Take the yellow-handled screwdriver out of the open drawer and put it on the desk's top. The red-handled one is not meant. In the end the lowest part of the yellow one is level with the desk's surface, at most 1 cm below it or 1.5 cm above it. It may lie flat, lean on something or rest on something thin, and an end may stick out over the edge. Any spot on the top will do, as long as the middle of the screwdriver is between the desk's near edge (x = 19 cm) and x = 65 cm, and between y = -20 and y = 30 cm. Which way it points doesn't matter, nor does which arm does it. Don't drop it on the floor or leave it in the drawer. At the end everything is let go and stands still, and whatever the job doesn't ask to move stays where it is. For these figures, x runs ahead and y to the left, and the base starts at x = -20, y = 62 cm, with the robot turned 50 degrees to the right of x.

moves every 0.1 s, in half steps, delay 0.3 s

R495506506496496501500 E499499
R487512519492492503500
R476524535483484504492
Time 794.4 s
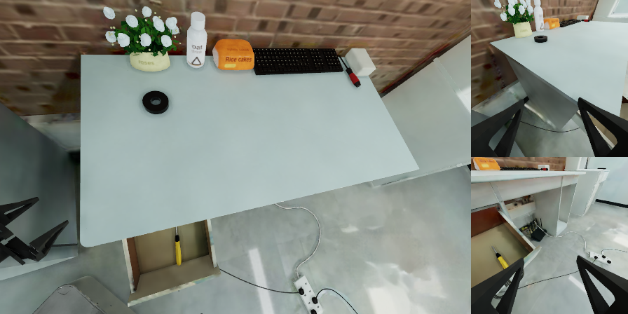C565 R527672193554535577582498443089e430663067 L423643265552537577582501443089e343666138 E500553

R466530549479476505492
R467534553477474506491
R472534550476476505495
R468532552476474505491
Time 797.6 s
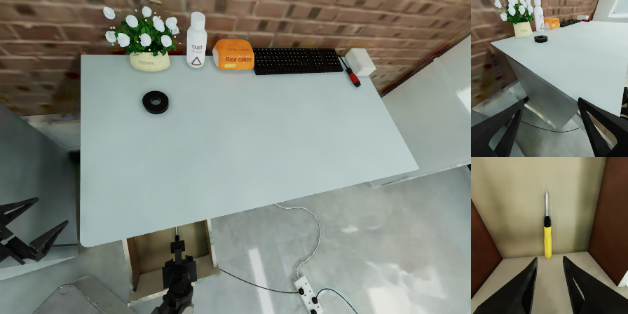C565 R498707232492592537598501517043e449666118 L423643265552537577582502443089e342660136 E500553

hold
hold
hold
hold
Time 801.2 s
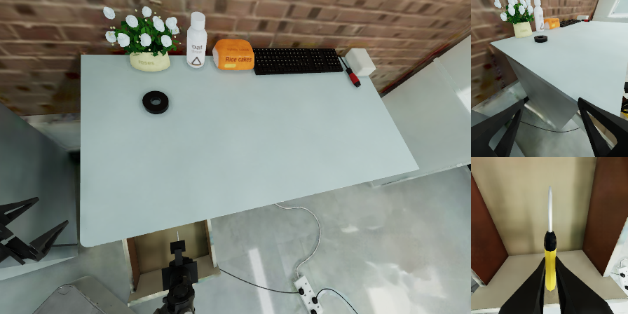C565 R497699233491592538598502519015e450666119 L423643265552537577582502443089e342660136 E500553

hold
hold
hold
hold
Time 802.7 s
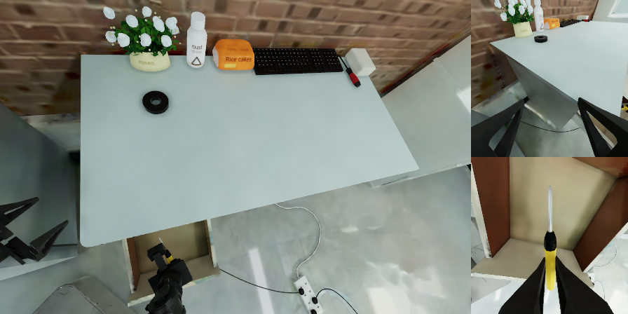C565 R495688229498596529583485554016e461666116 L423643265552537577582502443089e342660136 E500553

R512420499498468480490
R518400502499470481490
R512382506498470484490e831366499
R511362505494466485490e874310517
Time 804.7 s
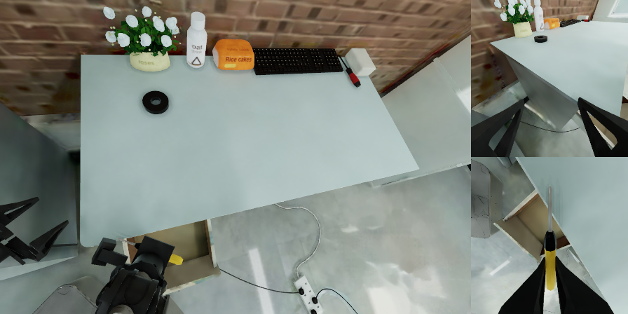C565 R486643243501598519533482593016e532620142 L423643265552537577582502443089e342660136 E500553

R484460639480502500490e471362651
R488464617484502499490e472382623
R485476609489502498490e463404610
R486486594492502499490e461426590
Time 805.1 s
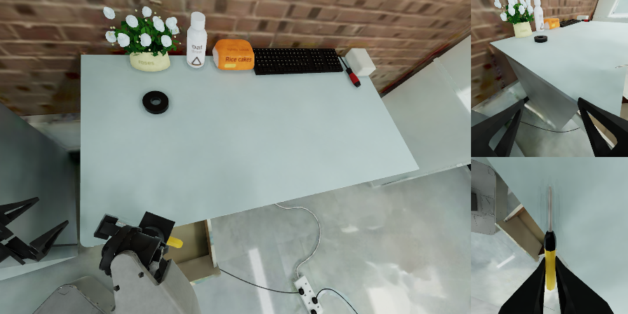C565 R483641255500600509532492594016e533606157 L423643265552537577582502443089e342660136 E500553

R486492574496500498490e463452566
R490494541
R494508519
R506520508
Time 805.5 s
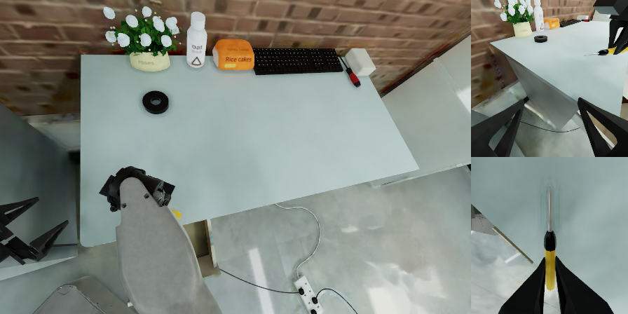C565 R480640272500600502532499595016e528594172 L423643265552537577582502443089e342660136 E500553

R506524505e504482502
R502520503e505474504
R507506503
R510490515
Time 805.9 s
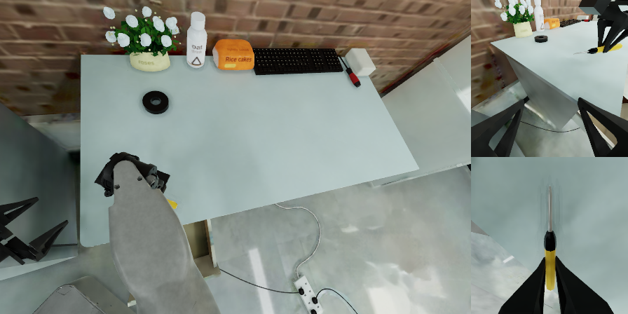C565 R477644274499600502531499595016e525592176 L423643265552537577583502444089e342660136 E500553

R510500510
R508508504e504484502
R504506502e505478504
R506500501
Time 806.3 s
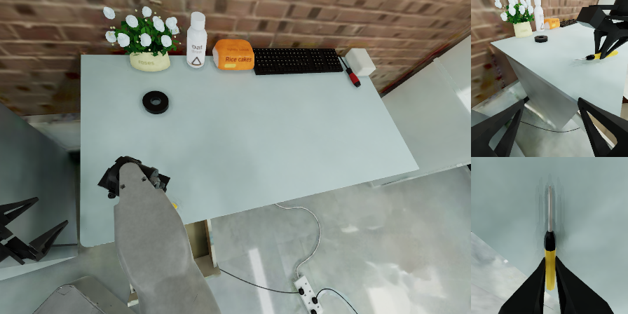C565 R478645274499600501531499595016e525591176 L423643265552537577583502444089e342660136 E500553

R509488509
R507490507
R508494504
R508494504
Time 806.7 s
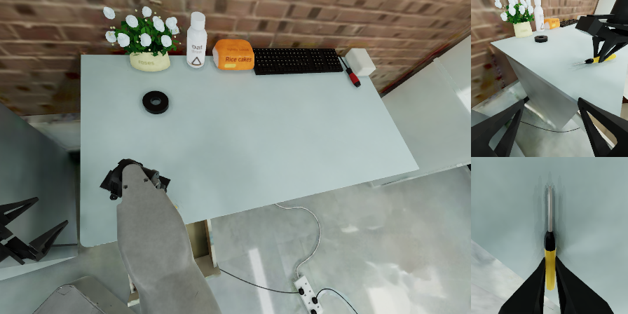C565 R478648273499600500531500595016e526590176 L423643265552537577583502444089e342660136 E500553

R505494504
R502496503
hold
hold
hold
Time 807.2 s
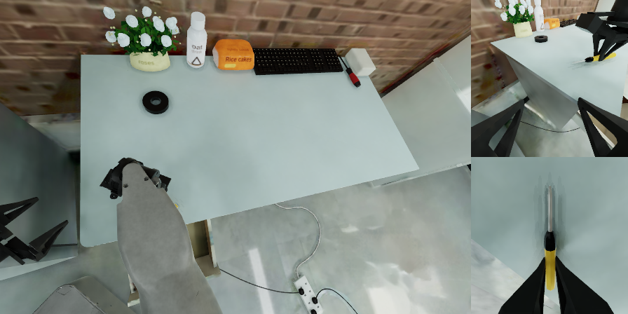C565 R478647274499600501531499595016e526589176 L423643265552537577583502444089e342660136 E500553

hold
R500498500498500501527
R500498500498500501527
R500498500500500500522
hold
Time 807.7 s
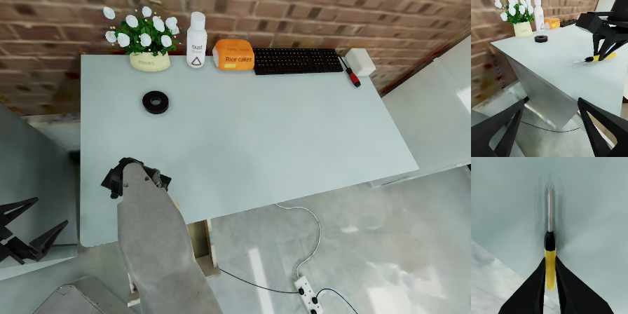C565 R479647274499600501531499595019e526589176 L423643265552537577583502444089e342660136 E500553

hold
hold
hold
R500484500500502503509
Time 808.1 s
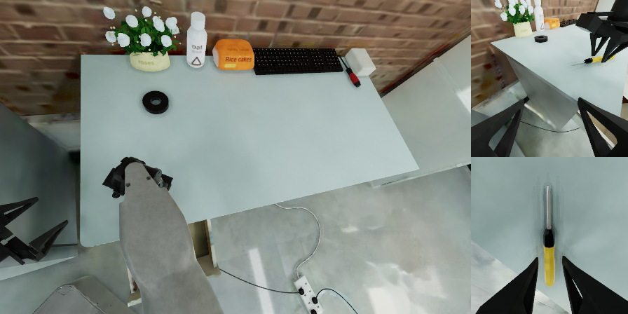C565 R479647274499600501532499595042e526588176 L423643265552537577583502444089e342660136 E500553

R500468500498502504509
R502446496503502500519
R503434493508500497515
R506428481515500494524e542446473
R514428471523500491518e551448458
R517436468523500491520
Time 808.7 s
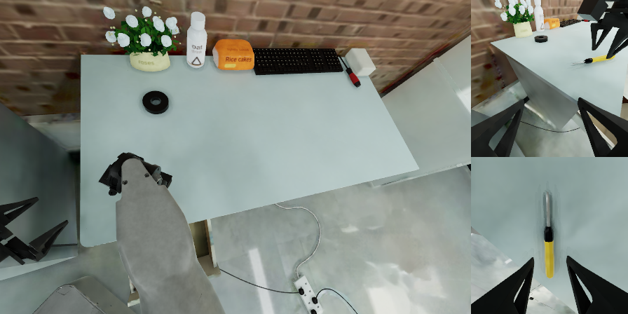C565 R478639274499600503532498595062e528585175 L423643265552537577583502444089e342660136 E500553

R516448474517500493512
R510474486509500496506
R505494494
hold
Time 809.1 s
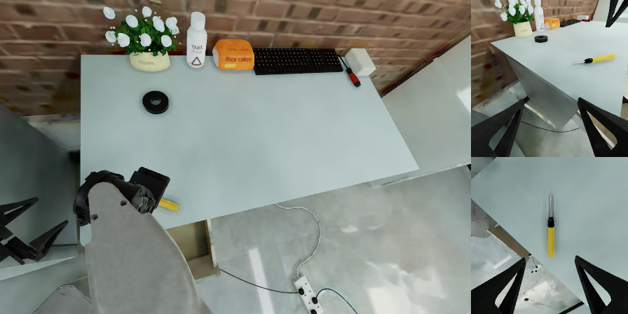C565 R480626269504598517532482593088e535578169 L423643265552537577583502444089e342660136 E500553

hold
hold
hold
hold
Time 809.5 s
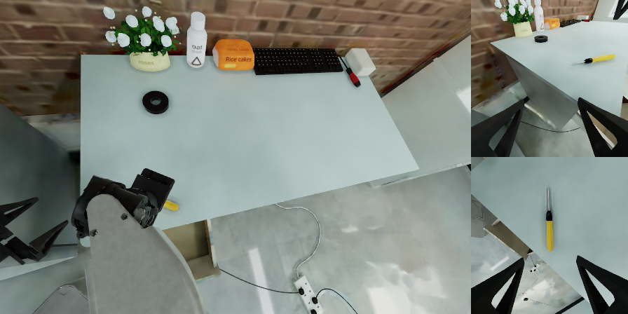C565 R481625268505598519532481593088e537577167 L423643265552537577583502444089e342660136 E500553

hold
hold
hold
hold
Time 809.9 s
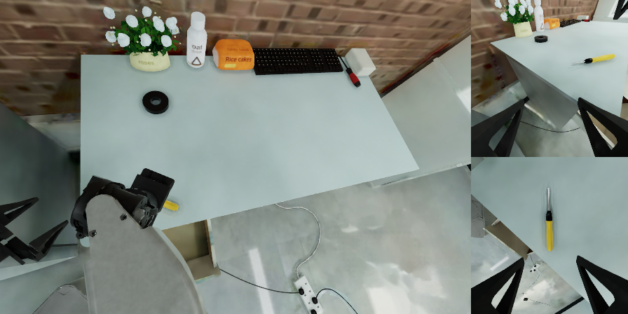C565 R481625268505598519532481593088e537577167 L423643265552537577583502444089e342660136 E500553

hold
hold
hold
hold
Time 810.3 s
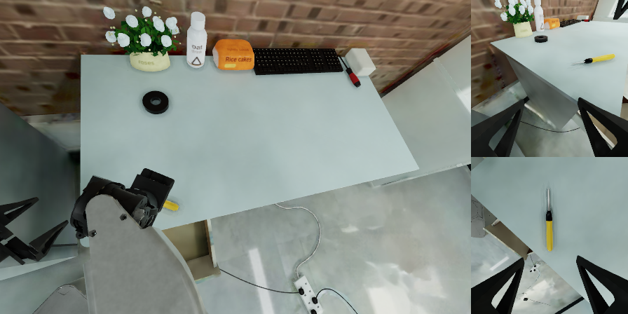C565 R481625268505598519532480593088e537577167 L423643265552537577583502444089e342660136 E500553

hold
